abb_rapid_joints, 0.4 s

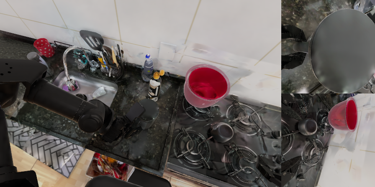R joints 7 -10 -46 -130 27 49 86, 378 -456 193, 77 27 -58, 36 -93 4, 95. L joints 80 133 47 -132 116 8 51, 349 87 67, 39 -21 -89, -49 -87 -1, 24. Camera 163 8 815, 44 14 -89, 31 -95 0
T_ROB_R: MoveAbsJ [7.0,-10.2,-46.3,-130.5,27.0,49.1,86.4], vmax, fine, tool0;
T_ROB_R: g_MoveTo 94.6;
T_ROB_L: MoveAbsJ [80.3,132.9,47.3,-131.9,116.3,8.5,50.8], vmax, fine, tool0;
T_ROB_L: g_MoveTo 24.0;

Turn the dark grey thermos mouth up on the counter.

T_ROB_L: MoveAbsJ [77.0,131.5,48.6,-134.4,119.1,10.2,51.6], vmax, fine, tool0;
T_ROB_L: g_MoveTo 0.0;
